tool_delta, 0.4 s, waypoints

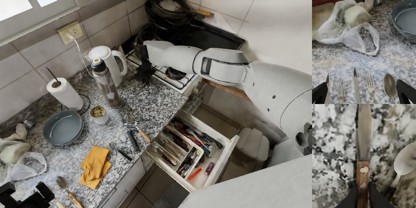R -68 732 631, -11 98 -18, -87 0 50, 14. L -429 588 20, -61 60 52, 72 14 68, 89. Base. Head -43 58. Camera 745, 0 84 54, 100 0 0

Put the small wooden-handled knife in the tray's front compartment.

R514495480500500500486 L499501500501500501501 B500500500
